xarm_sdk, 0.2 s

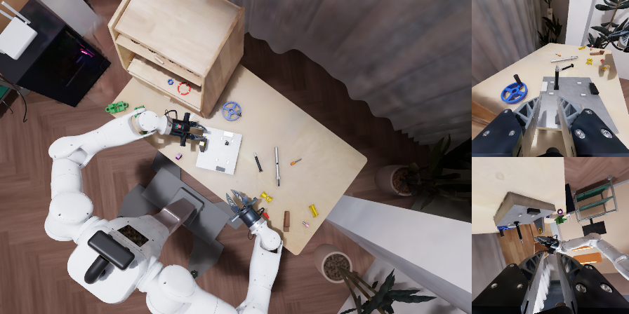R 331 -188 163, 26 95 -17, -92 30 26, 22. L 475 69 127, 39 -75 -53, -89 -45 -2, 25. Camera 429 -148 1280, 4 3 -100, 58 -81 0
right.set_servo_cartesian([331.1, -187.9, 163.4, 123.0, 71.9, -163.6])
right.set_gripper_position(215)
left.set_servo_cartesian([474.9, 69.3, 126.9, -178.1, -57.7, -65.0])
left.set_gripper_position(245)

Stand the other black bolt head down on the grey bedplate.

right.set_servo_cartesian([330.9, -187.7, 163.3, 123.2, 72.0, -163.4])
right.set_gripper_position(203)
left.set_servo_cartesian([469.8, 104.1, 127.3, -170.8, -56.7, -72.7])
left.set_gripper_position(255)
